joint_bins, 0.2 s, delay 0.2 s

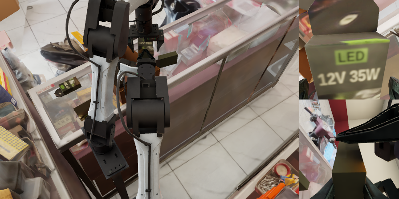R joints 60 134 65 68 -1 -85, 290 364 301, 48 88 -2, 9 -3 100, 27. L joints 39 117 101 -76 2 -22, 306 386 308, 0 -4 -100, 87 -49 2, 92. Camera -33 -198 957, 29 48 -83, 85 -52 0

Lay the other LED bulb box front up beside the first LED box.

128 127 128 127 128 128 31 128 128 127 129 128 128 239
